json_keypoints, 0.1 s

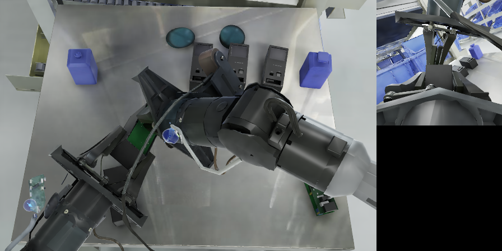R 238 69 193, 36 55 -75, 51 56 66, 0. L 200 96 176, 84 -55 -2, -47 -71 -53, 40. Camera -4 20 712, 41 -1 -91, 1 -100 2
{"right": {"points": [194.7, 2.7, 282.8, 233.3, 63.6, 186.4, 243.5, 74.7, 199.5]}, "left": {"points": [99.3, 161.3, 178.4, 185.7, 74.6, 160.2, 214.1, 117.2, 191.9]}}

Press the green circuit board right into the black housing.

{"right": {"points": [198.2, -20.0, 304.8, 235.7, 34.7, 203.7, 249.5, 53.0, 223.2]}, "left": {"points": [104.6, 154.0, 178.4, 200.4, 82.6, 163.8, 210.2, 96.3, 174.6]}}
